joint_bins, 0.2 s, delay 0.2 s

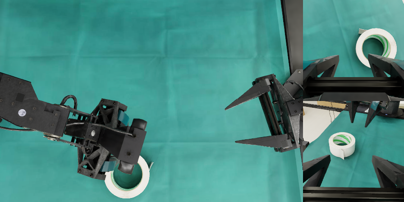R joints 13 -42 79 0 -27 -2, -72 -189 204, -24 95 -19, 97 25 3, 65. L joints -15 2 24 -2 37 4, -110 46 142, -12 -44 -89, -96 28 -1, 50. Camera -151 1 780, 21 -3 -98, -1 -100 3

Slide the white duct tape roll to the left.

131 130 129 130 126 127 255 127 140 113 128 144 129 192
